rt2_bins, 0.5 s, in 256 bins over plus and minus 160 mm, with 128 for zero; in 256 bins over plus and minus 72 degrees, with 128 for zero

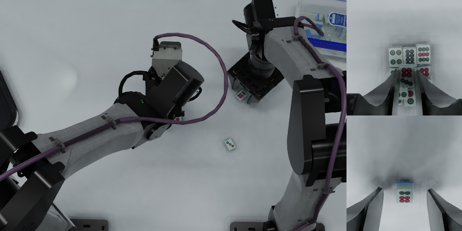R 333 -172 18, 7 -7 -100, -73 -68 0, 45. L 302 9 49, 66 -6 -75, -5 -100 4, 16. Camera -10 -15 860, 32 1 -95, 2 -100 -1

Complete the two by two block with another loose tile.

0 128 128 128 128 128 128 122 128 128 128 128 127 129 228
